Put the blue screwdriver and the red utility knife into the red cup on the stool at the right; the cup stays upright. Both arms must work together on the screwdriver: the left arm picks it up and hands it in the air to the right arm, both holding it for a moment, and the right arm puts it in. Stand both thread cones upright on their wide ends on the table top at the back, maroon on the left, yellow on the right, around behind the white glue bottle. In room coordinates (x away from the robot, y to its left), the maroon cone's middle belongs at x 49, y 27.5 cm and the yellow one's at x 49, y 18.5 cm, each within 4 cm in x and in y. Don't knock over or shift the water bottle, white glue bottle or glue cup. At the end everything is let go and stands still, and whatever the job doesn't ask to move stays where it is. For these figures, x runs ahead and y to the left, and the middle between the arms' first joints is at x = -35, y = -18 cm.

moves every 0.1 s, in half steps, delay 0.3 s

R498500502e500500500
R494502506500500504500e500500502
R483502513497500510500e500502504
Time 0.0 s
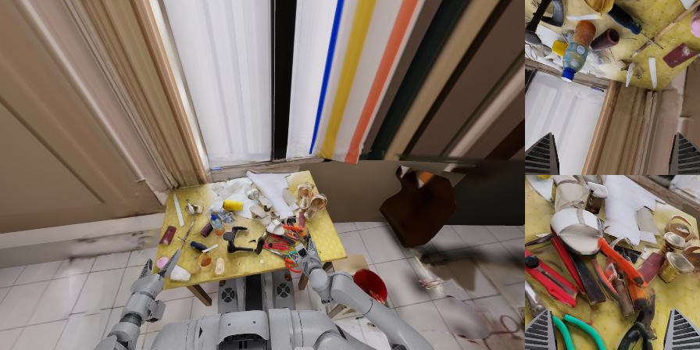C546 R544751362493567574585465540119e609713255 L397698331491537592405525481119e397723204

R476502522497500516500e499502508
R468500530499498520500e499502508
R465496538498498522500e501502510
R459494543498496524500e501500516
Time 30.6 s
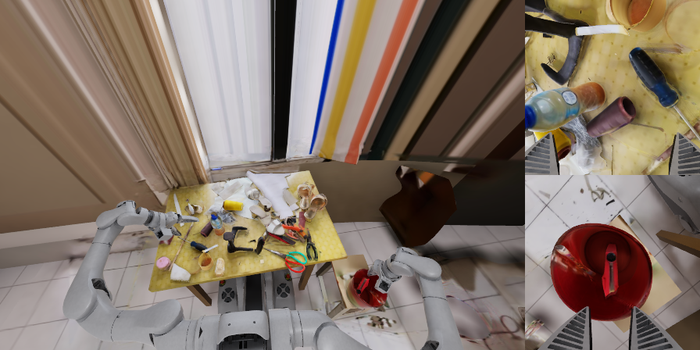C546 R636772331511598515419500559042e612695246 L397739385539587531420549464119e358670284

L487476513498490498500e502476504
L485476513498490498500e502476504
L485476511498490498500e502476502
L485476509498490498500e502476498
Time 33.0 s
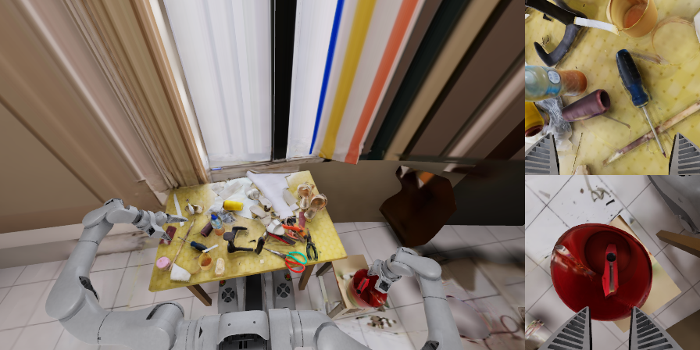C546 R636772331511598515419500559042e612695246 L385737381535590526431544442119e359656282

L508504503496498500500e503494510
L526516506484492499500e512480533
L546530507472486498500e526466562
L552552502460480501500e540456583
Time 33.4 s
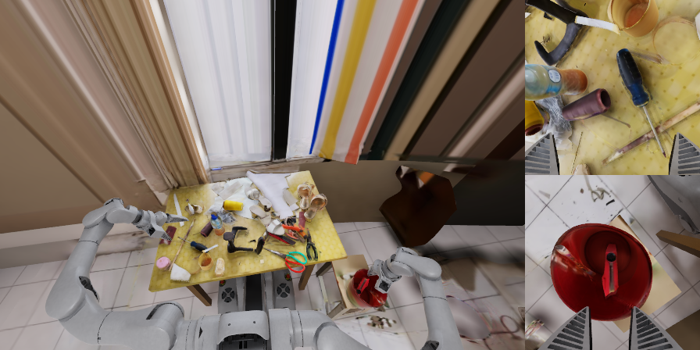C546 R636772331511598515419500559042e612695246 L385738381536590525432543441119e360655284

L544562495453474507500e554454594
L531568486453472513500e562458592
L515562481457472517500e562466582
L503548480467476518500e556474564
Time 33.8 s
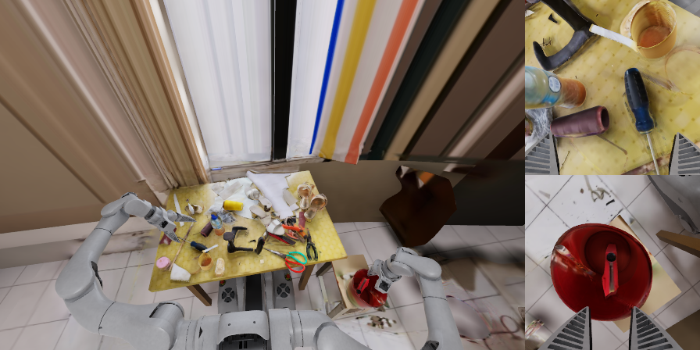C546 R636772331511598515419500559042e612695246 L395745381536593509441530425119e365649295

L497530486479484515500e537484539
L498510498493494508500e517492515
hold
hold
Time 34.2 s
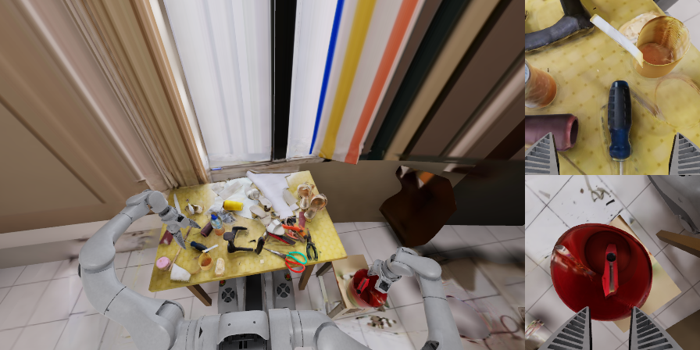C546 R636772331511598515419500559042e612695246 L399756377528595490455503411119e375643309

hold
hold
L502508500500502500460
L504520496500502500460
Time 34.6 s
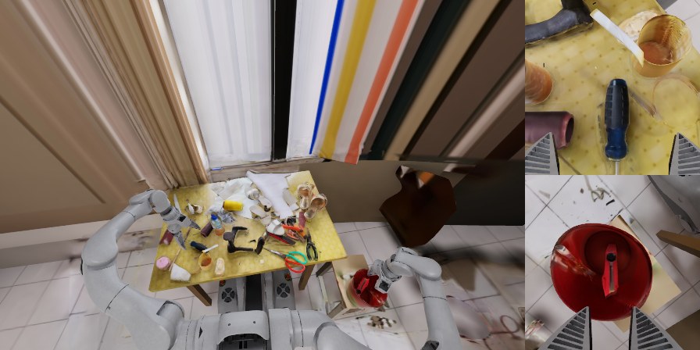C546 R636772331511598515419500559042e612695246 L398757376525596487457499410119e377642311

L505528492500504500461
L501530488498504500484e513498513
L503530488498504500494e515498515
L510520497502506500500
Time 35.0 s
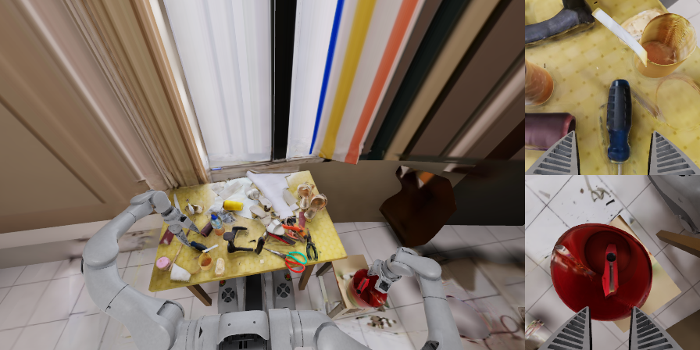C546 R636772331511598515419500559042e612695246 L399758377525596488457500410075e377642312

L510522495
L507528492
L503524492
L503524492
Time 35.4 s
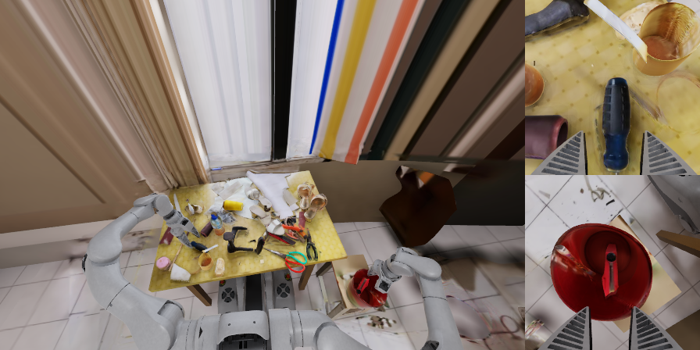C546 R636772331511598515419500559042e612695246 L400764376525596487456499410058e379643314

L505530492
L503524492
L501520492
L500522494
